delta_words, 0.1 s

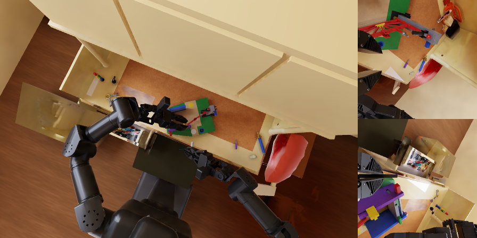R 50 973 -58, -73 55 41, 18 -42 89, 6. L 37 926 79, 87 46 -21, 6 -51 -86, 30. Camera 1126, 0 99 12, 100 0 0

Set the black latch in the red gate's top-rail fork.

R left 9 up 7 near 2 tipaway 2 ccw 2 tipleft 1 close 6 L left 9 down 1 near 8 tipnear 2 tipright 2 open 1
